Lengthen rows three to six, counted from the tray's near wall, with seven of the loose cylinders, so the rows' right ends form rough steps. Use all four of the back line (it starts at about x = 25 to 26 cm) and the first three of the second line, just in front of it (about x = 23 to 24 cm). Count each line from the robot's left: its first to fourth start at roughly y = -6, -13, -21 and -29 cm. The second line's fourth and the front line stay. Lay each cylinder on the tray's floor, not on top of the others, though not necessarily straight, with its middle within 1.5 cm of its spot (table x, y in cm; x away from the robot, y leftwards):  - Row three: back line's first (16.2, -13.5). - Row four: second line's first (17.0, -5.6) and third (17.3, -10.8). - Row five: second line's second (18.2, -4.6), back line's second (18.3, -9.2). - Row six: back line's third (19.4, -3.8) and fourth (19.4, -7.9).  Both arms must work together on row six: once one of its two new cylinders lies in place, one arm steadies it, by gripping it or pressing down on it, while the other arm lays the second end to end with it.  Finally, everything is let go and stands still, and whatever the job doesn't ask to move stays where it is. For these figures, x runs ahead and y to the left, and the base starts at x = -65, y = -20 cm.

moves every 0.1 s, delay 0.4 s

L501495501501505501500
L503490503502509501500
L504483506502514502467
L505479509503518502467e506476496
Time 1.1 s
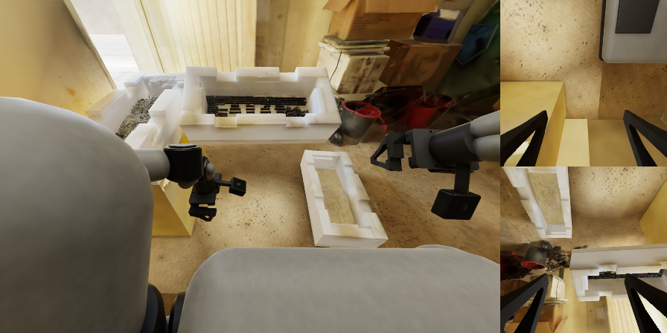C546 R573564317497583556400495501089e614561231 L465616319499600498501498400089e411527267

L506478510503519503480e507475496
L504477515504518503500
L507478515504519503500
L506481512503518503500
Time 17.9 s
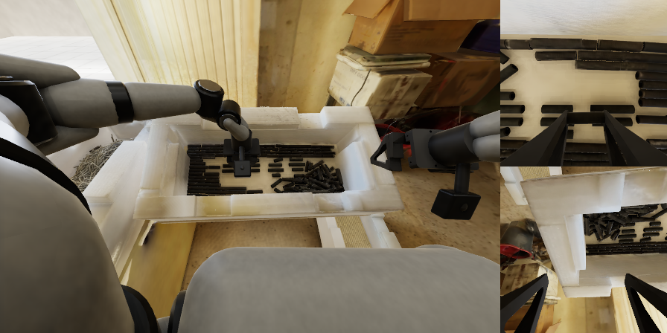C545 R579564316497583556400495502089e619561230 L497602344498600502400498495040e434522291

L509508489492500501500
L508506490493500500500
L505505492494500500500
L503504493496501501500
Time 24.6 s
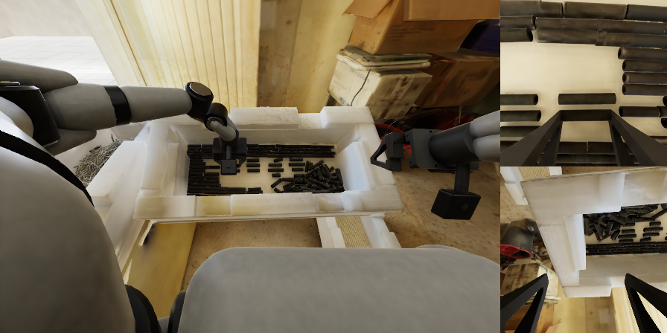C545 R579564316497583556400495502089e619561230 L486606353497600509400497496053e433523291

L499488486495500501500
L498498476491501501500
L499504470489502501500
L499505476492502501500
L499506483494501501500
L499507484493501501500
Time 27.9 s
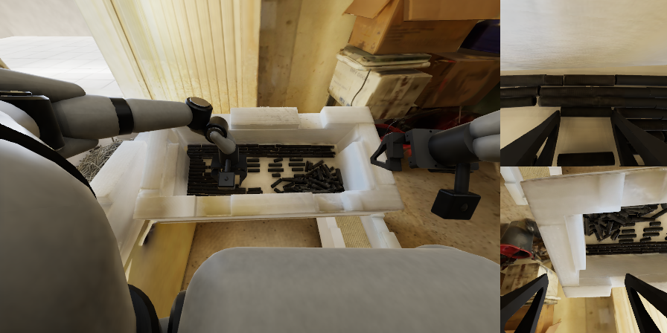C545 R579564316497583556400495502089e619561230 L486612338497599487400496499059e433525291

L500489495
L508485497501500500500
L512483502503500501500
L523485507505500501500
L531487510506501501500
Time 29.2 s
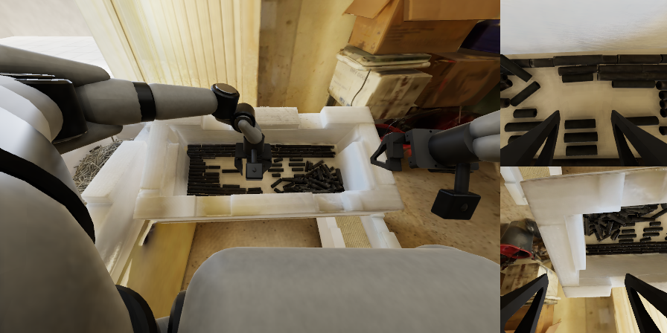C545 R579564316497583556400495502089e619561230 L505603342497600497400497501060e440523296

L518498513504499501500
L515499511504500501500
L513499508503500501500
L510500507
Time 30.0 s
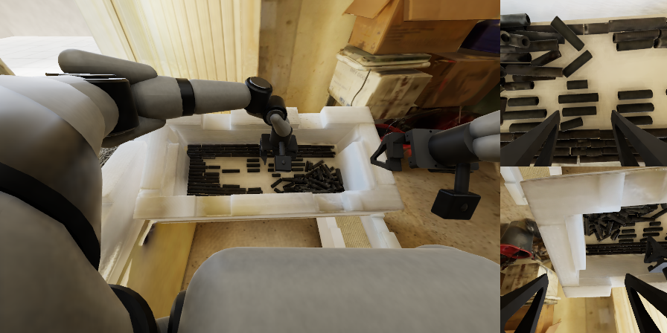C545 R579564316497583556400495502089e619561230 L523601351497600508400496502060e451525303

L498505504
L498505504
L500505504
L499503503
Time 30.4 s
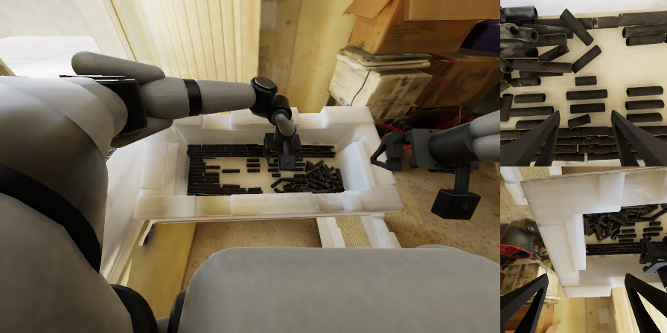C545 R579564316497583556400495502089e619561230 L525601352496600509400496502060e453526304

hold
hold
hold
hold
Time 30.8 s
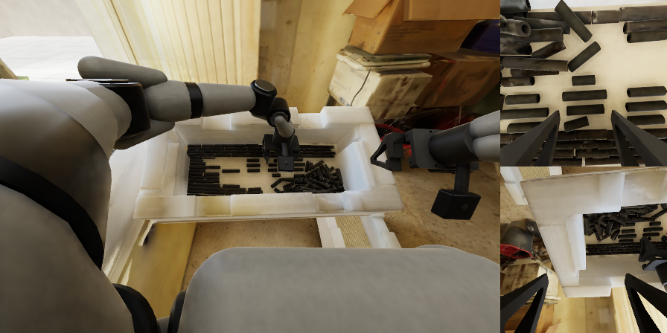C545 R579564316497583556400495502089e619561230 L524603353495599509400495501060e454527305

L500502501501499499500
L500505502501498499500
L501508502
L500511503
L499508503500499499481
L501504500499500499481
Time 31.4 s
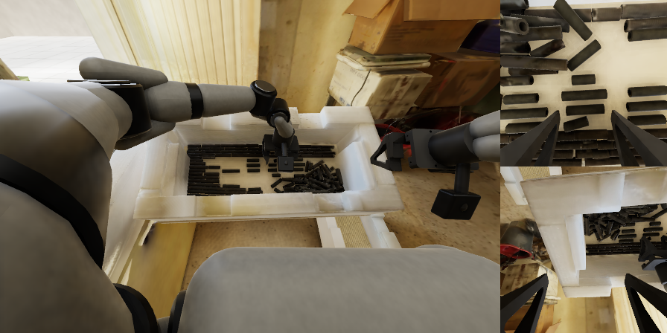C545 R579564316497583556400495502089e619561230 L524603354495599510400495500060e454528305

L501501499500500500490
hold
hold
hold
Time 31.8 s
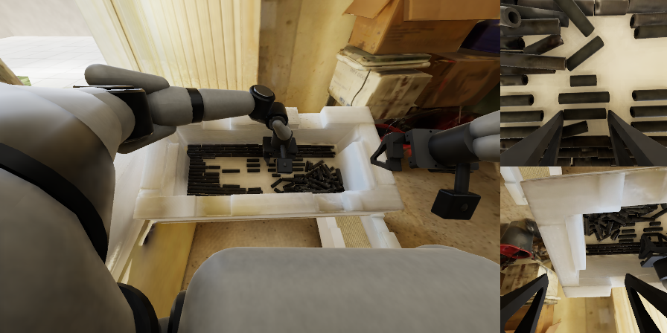C545 R579564316497583556400495502089e619561230 L524606355496599510400496499047e454529305

L501493496
L501487493
L495486489497500500500
L485490489496499501500
L474496484494500501500
L470500478492501501500
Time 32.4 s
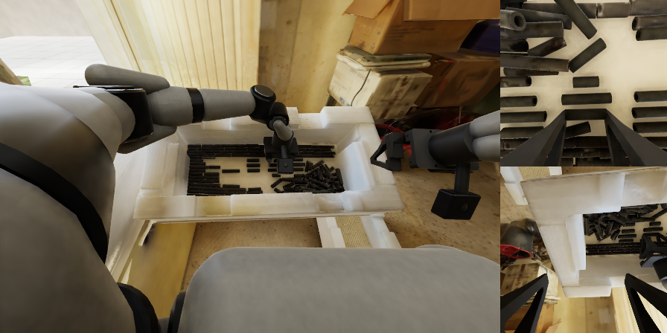C545 R579564316497583556400495502089e619561230 L525605354497599510400497500044e454529305

L474502483493500502500
L473504484493500502500
L473505481492501501500
L476505482493501501500
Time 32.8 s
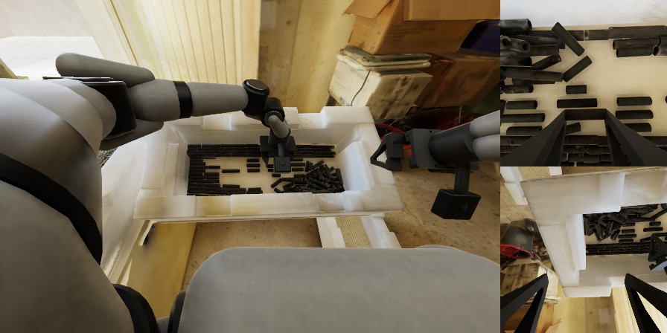C545 R579564316497583556400495502089e619561230 L520602348498600503400498500044e449526302

L478506487494500501500
L482506487495501500500
L484506489495500500500
L487506490495500500500
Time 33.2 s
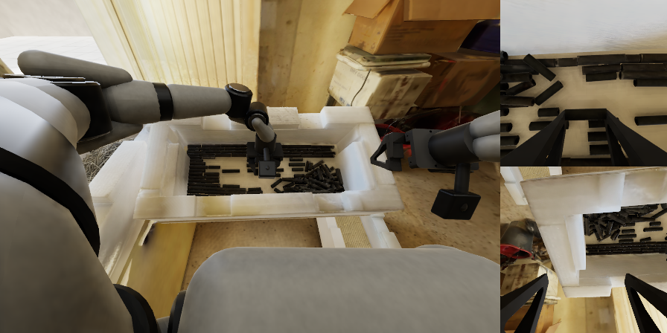C545 R579564316497583556400495502089e619561230 L510603342497600493400497500044e443525299

L490505492496500500500
L490504494
L491503495498500501500
L495504497
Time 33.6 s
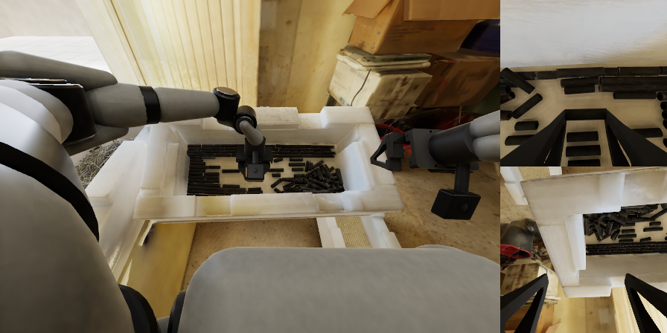C545 R579564316497583556400495502089e619561230 L504605338497599487400497501044e440524296

L498505499
L498506500
L499506501
L500506502
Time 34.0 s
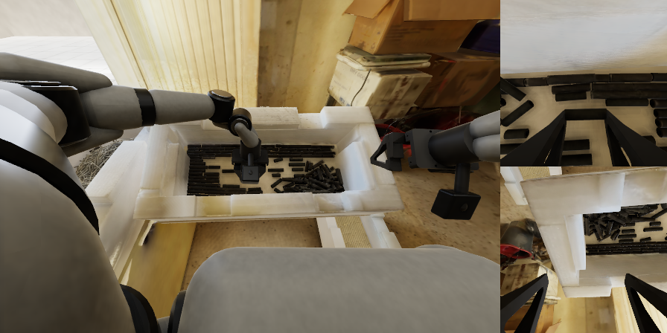C545 R579564316497583556400495502089e619561230 L501606336496599485400496501044e439524296

L499504501
L498502500
hold
hold
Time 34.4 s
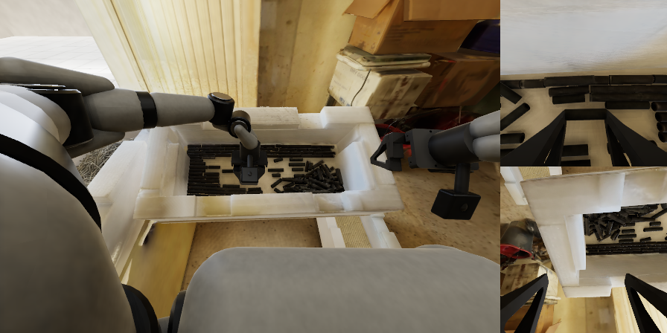C545 R579564316497583556400495502089e619561230 L500608336496599484400496501044e439526296

hold
L500505502
L501508504
L501510503
L501508502
L500505502500499499507
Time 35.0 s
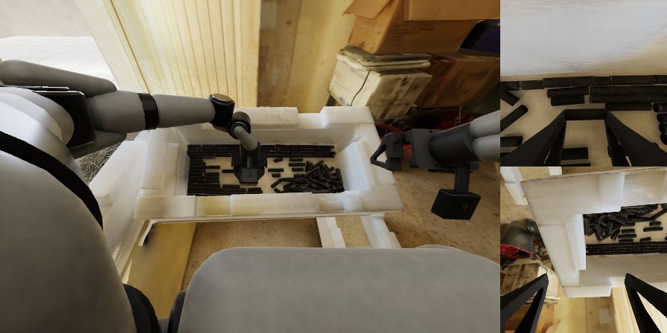C545 R579564316497583556400495502089e619561230 L500609337495599484400495501044e439526296

L501501501500500499507
L501500501500500499506
hold
hold
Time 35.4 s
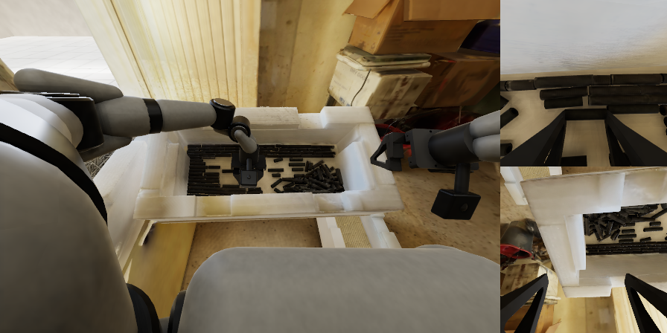C545 R579564316497583556400495502089e619561230 L500612338495599484400495501045e440528297

hold
hold
L501495498
L501489495
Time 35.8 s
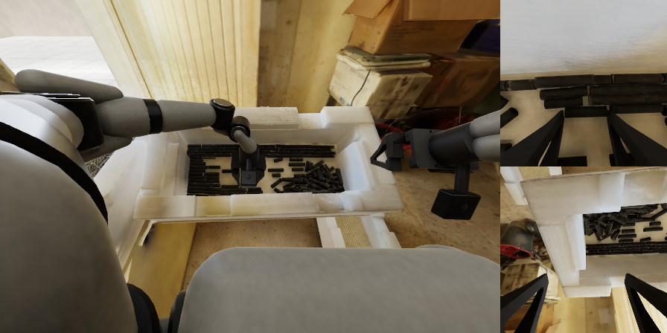C545 R579564316497583556400495502089e619561230 L500613338495599484400495501050e440528297

L503484498503499500500
L503481504506499500500
L505480516510498500511
L508478526514498500511
L508482527513498500506
L507488520509499500500
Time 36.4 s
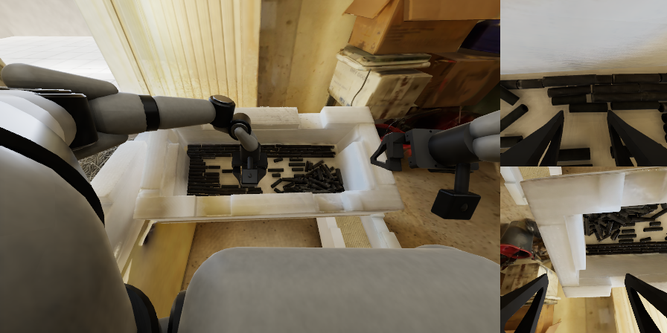C545 R579564316497583556400495502089e619561230 L501609337497599486400497501050e439526296

L505494514506499500500
L506495512505499500500
L504495511505499500500
L503496509504499500500
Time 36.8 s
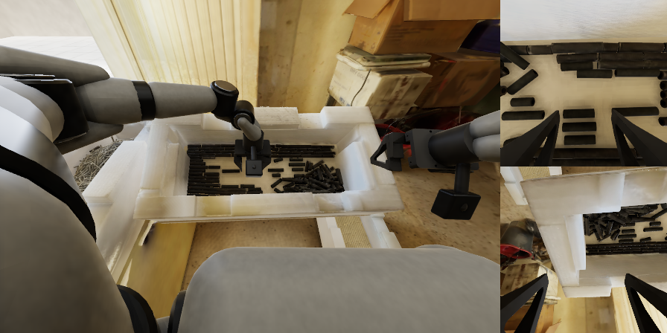C545 R579564316497583556400495502089e619561230 L503602346497600501400497498060e439523296

L502499506
L502502504
L501504503
L500504503
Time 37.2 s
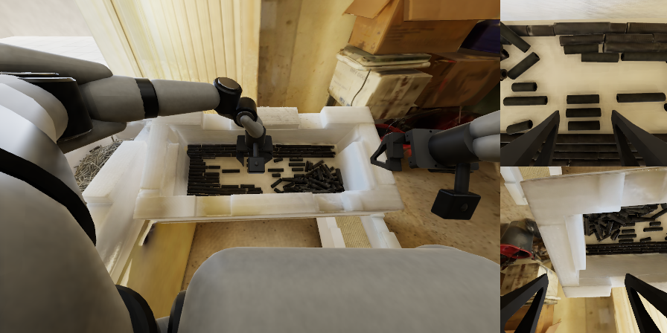C545 R579564316497583556400495502089e619561230 L504601350497600508400497498060e440523296

L501505502
L501503502
hold
hold
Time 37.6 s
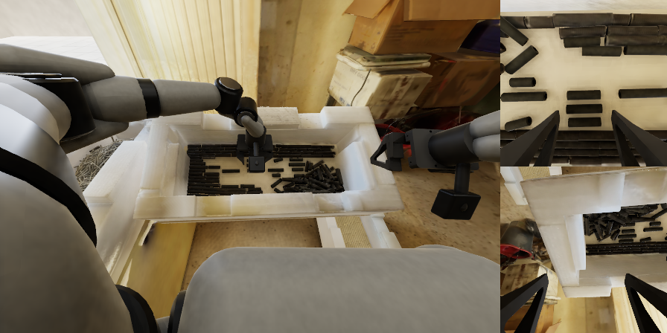C545 R579564316497583556400495502089e619561230 L505602352497599509400497498060e440523297

hold
hold
L500502502
L500505503
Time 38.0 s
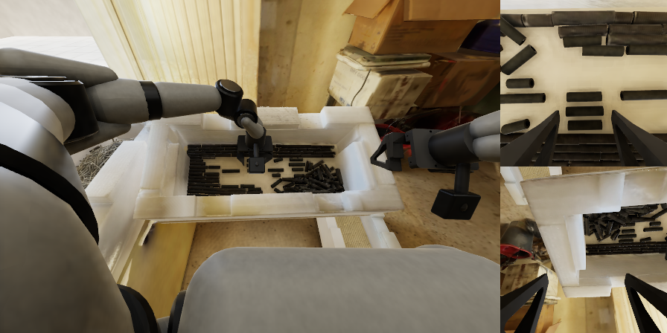C545 R579564316497583556400495502089e619561230 L505603352497600509400497498060e441524297

L500508503
L500510503
L500507502500499500481
L500503500499499500481
L501500500500500500490
hold
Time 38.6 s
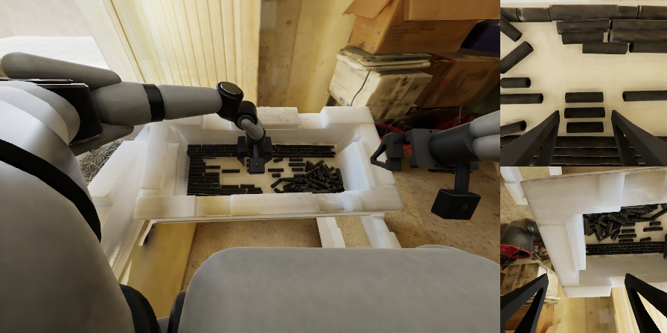C545 R579564316497583556400495502089e619561230 L505605354497599510400497497060e441525298

hold
hold
L501493496
L501486493
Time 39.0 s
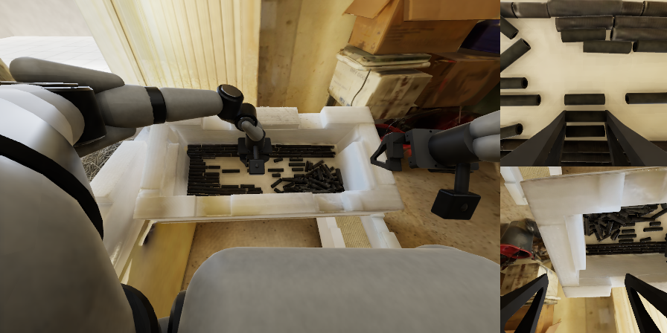C545 R579564316497583556400495502089e619561230 L505606354497599510400497496044e441526298

L494485487498500500500
L482488485497500501500
L471497481495500502500
L467503476493501502500
L469505477493501501500
L473505481494501501500
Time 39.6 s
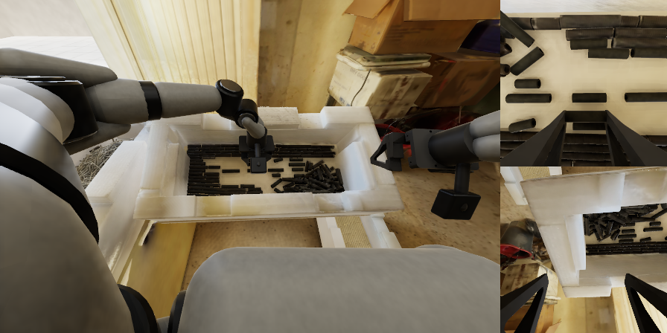C545 R579564316497583556400495502089e619561230 L505602351499600508400499497044e440523296

L478506484495501500500
L483506486496501500500
L487505488497501500500
L489505489497501500500
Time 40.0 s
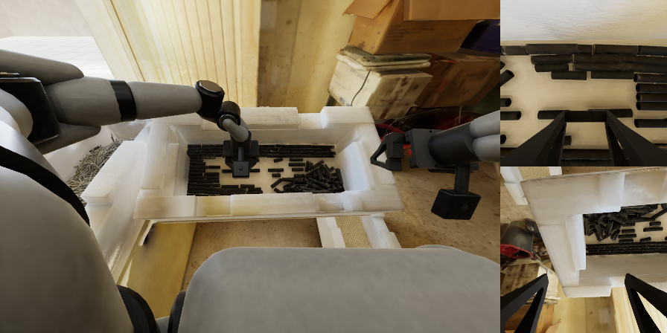C545 R579564316497583556400495502089e619561230 L493603344497600501400497497044e434521291

L492504490497501499500
L492505491
L495504493
L498504495
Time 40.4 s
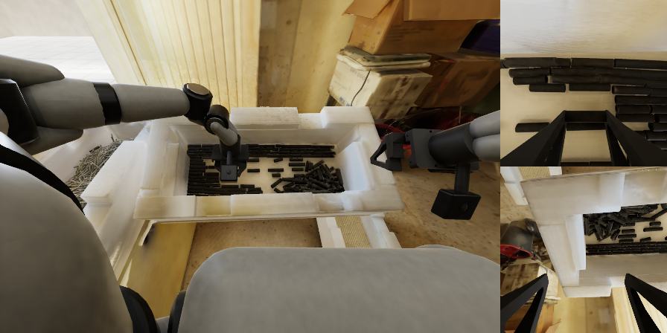C545 R579564316497583556400495502089e619561230 L487604340496600497400496497044e431520288

L500505497
L500507498
L499507499
L499506500
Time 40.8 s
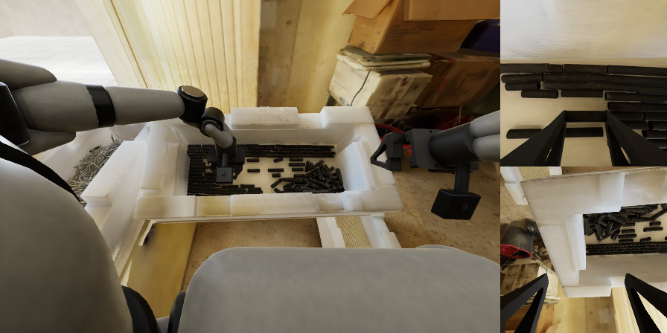C545 R579564316497583556400495502089e619561230 L484605339497600495400497497044e430520287

L500504499
L500503498
L500501498
L499501498
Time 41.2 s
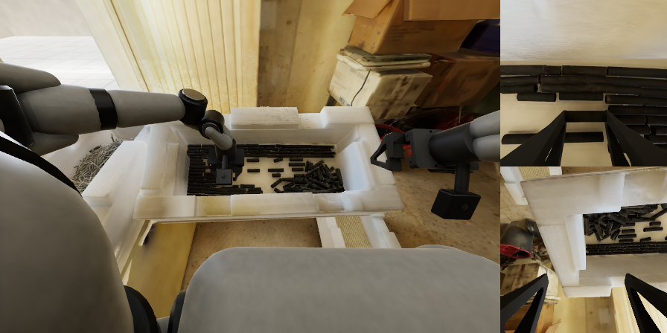C545 R579564316497583556400495502089e619561230 L484607339497600495400497497044e430521287

L499501498
L499501498
hold
hold
L499505501
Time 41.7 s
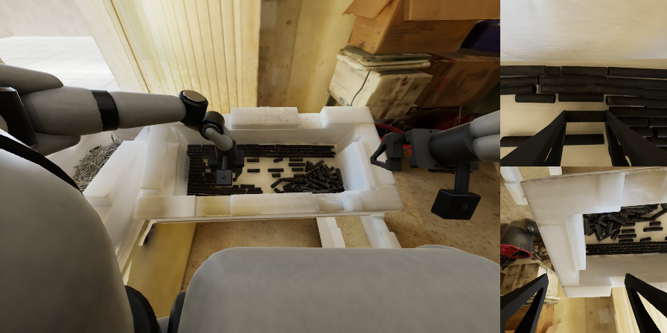C545 R579564316497583556400495502089e619561230 L484608339497600495400497498044e430521287

L498509502
L498511501
L499509501
L500505501499500500507
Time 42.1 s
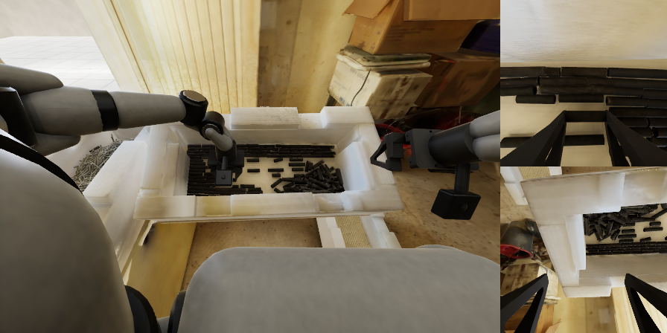C545 R579564316497583556400495502089e619561230 L484608339497600495400497498044e430522287

L500503500499500501507
L501501500500500501505
hold
hold
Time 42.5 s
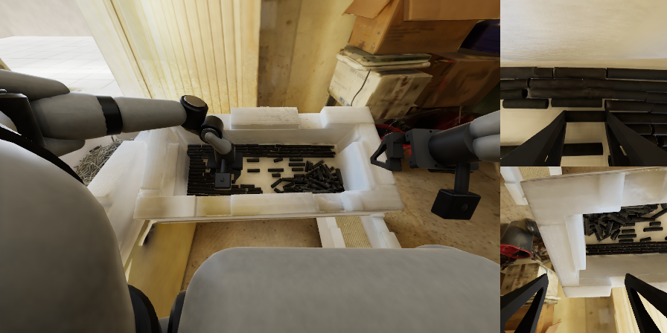C545 R579564316497583556400495502089e619561230 L483611339497600494400497498044e430523288

hold
hold
L501495498
L501490496
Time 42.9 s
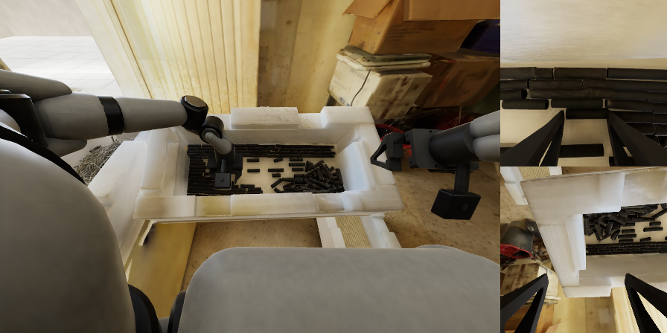C545 R579564316497583556400495502089e619561230 L483611340497600494400497499049e431524288

L505484498502500500500
L507481503505499500500
L516480512509499500508
L522481517510500500508
L518486515508501501505
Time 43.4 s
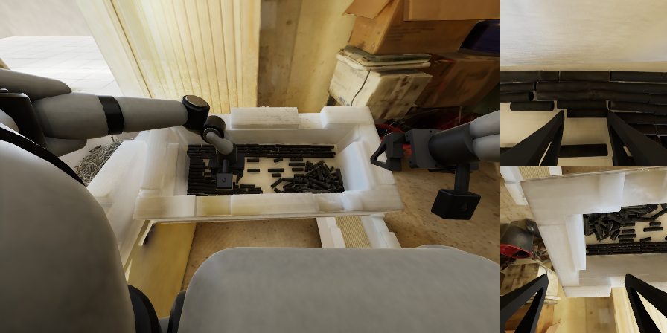C545 R579564316497583556400495502089e619561230 L485610338497600494400497499049e431523288

L521487517509501501500
L522488521510500501500
L522489518508501500500
L518492516507501500500
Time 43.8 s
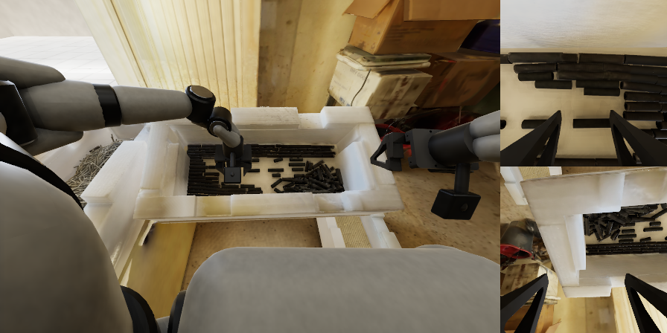C545 R579564316497583556400495502089e619561230 L491604342497600504400497497056e431520288

L513495515507500501500
L512496514506500500500
L510497511505500500500
L508497510504499500500
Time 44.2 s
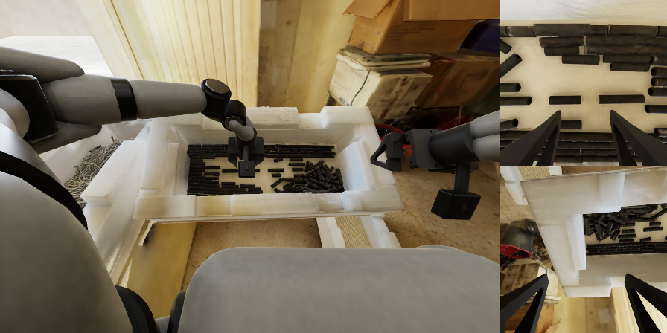C545 R579564316497583556400495502089e619561230 L499600349497599515400498497057e435520291

L506497509503500500500
L503497507
L500500505
L499503503
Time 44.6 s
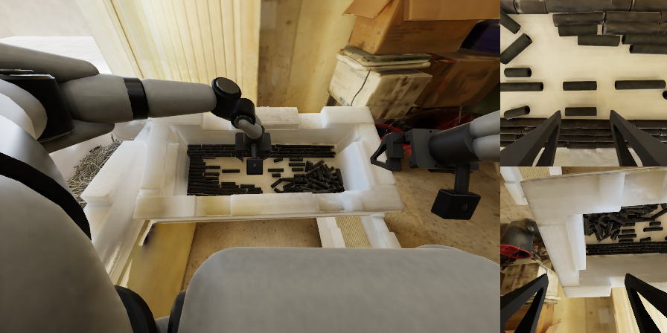C545 R579564316497583556400495502089e619561230 L504599354497597522400498497057e437521294

L499505504
L499505504
L500505503
L501502502
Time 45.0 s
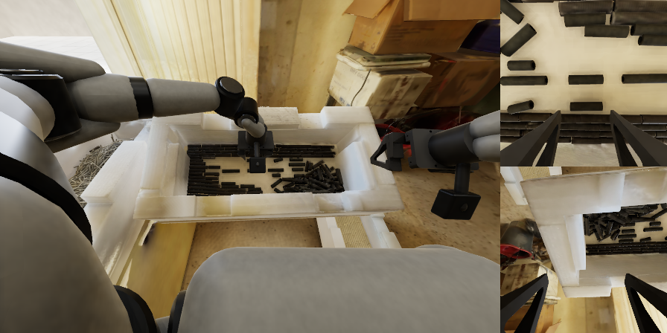C545 R579564316497583556400495502089e619561230 L505599356497597524400498497057e438521295

hold
hold
hold
hold
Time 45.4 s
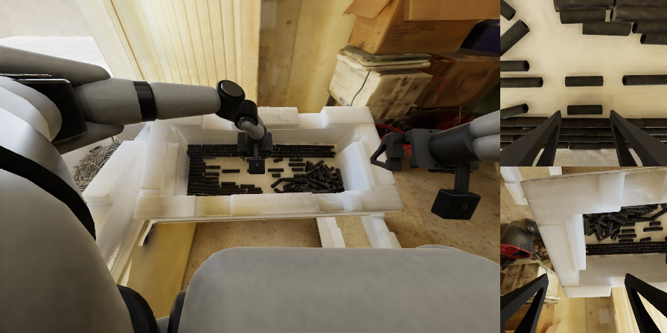C545 R579564316497583556400495502089e619561230 L505601357496597524400497497057e439523295

hold
hold
hold
L499502501
L498504502
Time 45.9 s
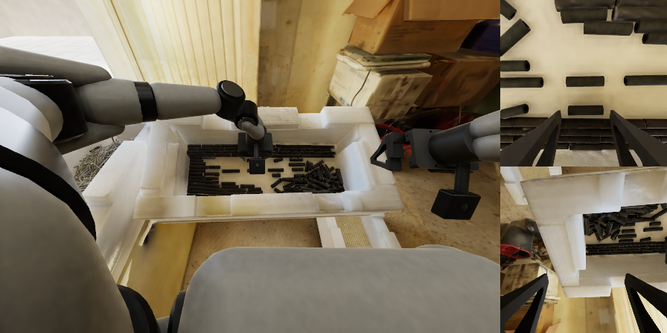C545 R579564316497583556400495502089e619561230 L505601357496597524400497497057e439523295

L498508503
L500511503
L501507500500500500481
L502503498500500500481
L501501498500500500490
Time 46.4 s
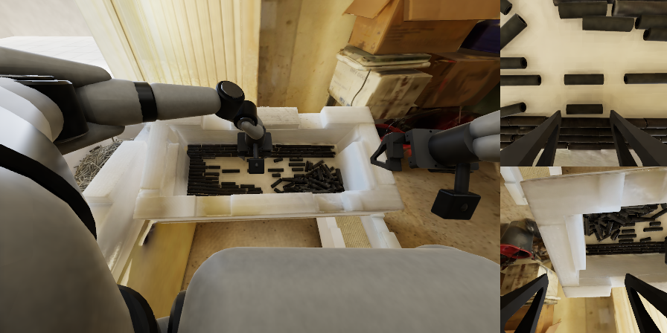C545 R579564316497583556400495502089e619561230 L504602358496597525400497496057e439523296

hold
hold
hold
L500494496
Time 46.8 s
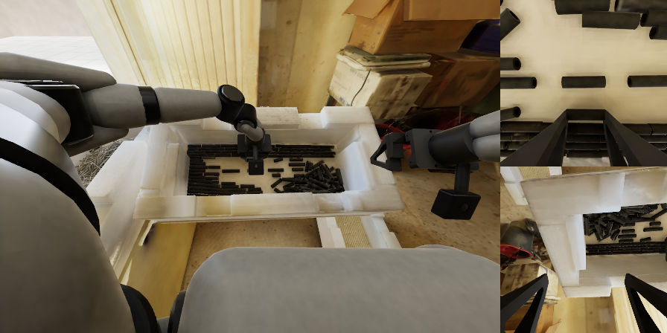C545 R579564316497583556400495502089e619561230 L504604359496597525400497496040e439525296

L500487494
L496487488496500500500
L492490484493500501500
L487500474488501502500
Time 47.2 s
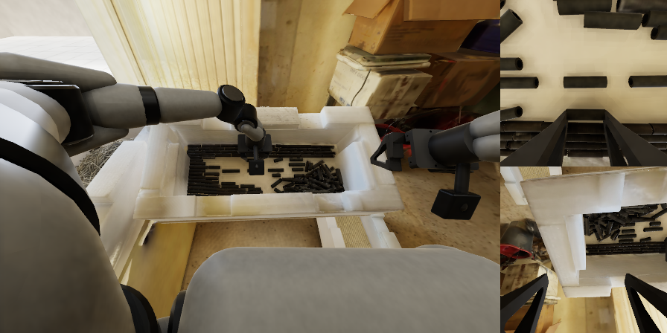C545 R579564316497583556400495502089e619561230 L505603358497597525400498496040e439524296

L486505469486501501500
L487505475489501501500
L488508480491501501500
L491509482491501501500
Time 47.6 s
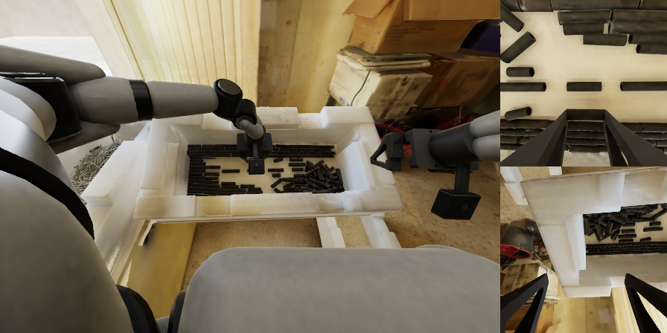C545 R579564316497583556400495502089e619561230 L504600353498598518400498497040e438522294

L490510483492500501500
L490509486493500501500
L491508489494500501500
L493506491495500501500
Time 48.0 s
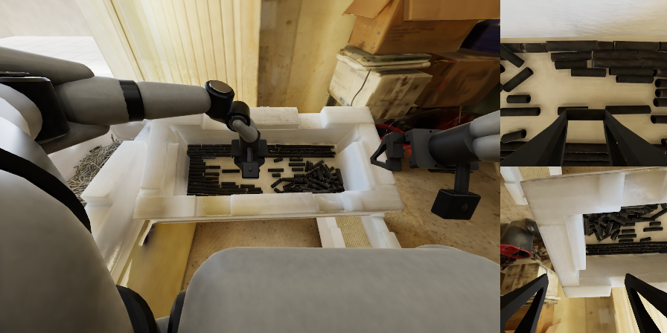C545 R579564316497583556400495502089e619561230 L501602344498600505400498498040e436521293

L493505493496500501500
L494505496
L495506499
L496507500
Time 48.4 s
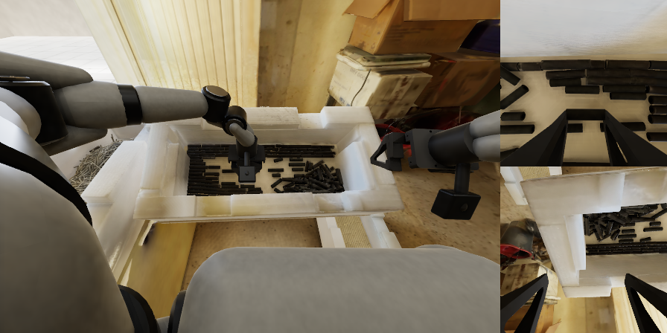C545 R579564316497583556400495502089e619561230 L499604340498600497400498498040e435522292

L497507500
L498507501
L499504500
L499502499
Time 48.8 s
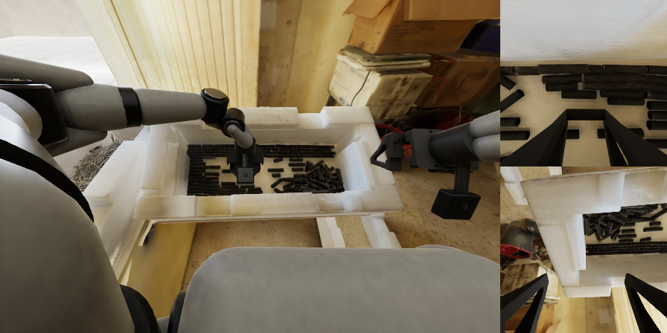C545 R579564316497583556400495502089e619561230 L498606339498600495400498498040e435523292

L498501499
L498501499
L498501499
L498501499
